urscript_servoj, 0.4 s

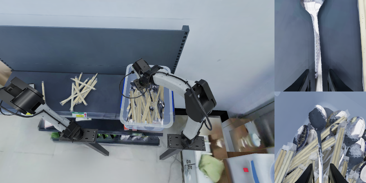R joints 44 101 76 -42 4 7, 304 -29 112, 33 23 -92, 59 -81 1, 20. L joints 64 104 49 -2 9 40, 202 659 9, 37 40 -84, 41 -88 -24, 23. Camera -176 -38 884, 49 3 -87, 7 -100 1
servoj([0.7739, 1.7643, 1.3267, -0.7275, 0.0623, 0.1301]) # right
rq_move(203) # right
servoj([1.1085, 1.8235, 0.8542, -0.0381, 0.1579, 0.6985]) # left
rq_move(194) # left

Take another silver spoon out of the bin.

servoj([0.7717, 1.8991, 1.2548, -0.5189, 0.0463, 0.0817]) # right
rq_move(202) # right
servoj([0.9974, 1.5868, 0.7866, -0.1698, 0.0842, 0.5302]) # left
